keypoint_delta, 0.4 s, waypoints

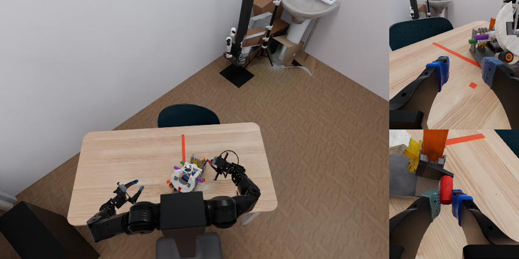R 86 1248 510, -69 50 51, 45 -26 86, 14. L -295 1159 355, 70 0 71, 71 -1 -70, 39. Camera 1334, -1 86 51, 100 1 0

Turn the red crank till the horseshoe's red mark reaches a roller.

R499493499503496506496500494 L500498501503502496496503502
